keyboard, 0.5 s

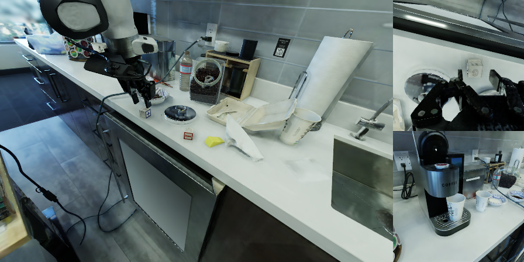R -171 262 513, 11 98 17, -90 2 43, 53. Camera 326, 6 58 81, 100 -10 0

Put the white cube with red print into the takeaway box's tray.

> d1 f20 w2 x3
